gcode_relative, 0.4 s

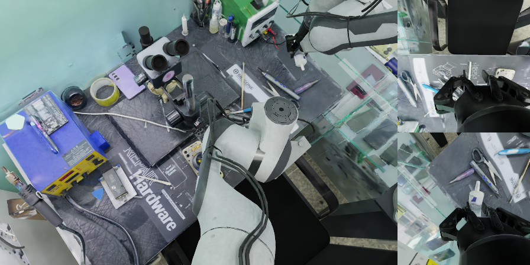R 598 -458 90, 0 0 -100, 49 87 0, 40. L 406 -122 59, 0 1 -100, -12 99 1, 52. Camera 305 140 937, 27 -17 -95, -54 -84 0

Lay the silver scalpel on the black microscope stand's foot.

T1 G91 G1 X0.0 Y0.0 Z0.0 A0.0 B0.0 C0.0 S0.4
T2 G91 G1 X-1.2 Y-1.2 Z-20.7 A0.1 B0.0 C-0.6 S28.4
